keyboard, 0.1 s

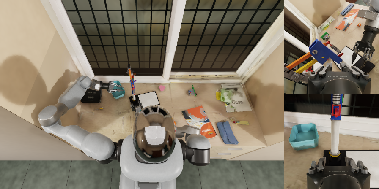R -85 1252 661, -21 49 85, 97 0 24, 53. L -174 1069 680, 85 50 15, -23 61 -76, 22. Camera 1309, -2 86 50, 100 2 0

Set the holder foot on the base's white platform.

R> f1 w2
